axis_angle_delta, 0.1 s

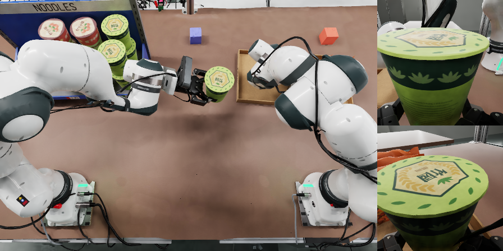R 457 -540 46, -34 -82 -45, -92 39 -2, 80. L 358 -87 210, -8 -94 -32, -100 8 1, 79. Camera -91 13 1034, 35 1 -94, 0 -100 -1

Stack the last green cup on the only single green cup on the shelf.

right position: -0.9 2.1 4.4; rotation: 0.82 0.42 -0.39 0.7; gripper: 3.9
left position: 0.9 6.4 8.1; rotation: -0.15 0.06 0.99 7.7; gripper: 3.9
